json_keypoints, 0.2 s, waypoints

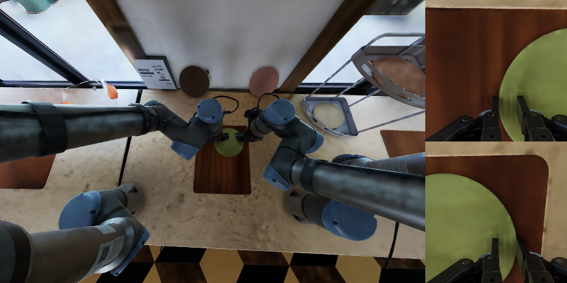R 296 -149 15, -1 15 -99, 0 -99 -15, 21. L 295 -6 14, -1 -7 -100, 0 -100 7, 21. Camera 106 1 645, 28 1 -96, 2 -100 -1
{"right": {"points": [296.7, -166.7, 134.1, 295.9, -128.7, 18.4, 296.1, -169.2, 12.4]}, "left": {"points": [295.6, 2.2, 134.2, 294.8, -26.5, 15.9, 295.0, 14.1, 13.0]}}

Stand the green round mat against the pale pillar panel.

{"right": {"points": [296.7, -166.6, 134.4, 296.0, -128.6, 18.7, 296.2, -169.0, 12.7]}, "left": {"points": [293.9, 3.3, 136.7, 293.5, -25.3, 18.4, 293.6, 15.2, 15.6]}}
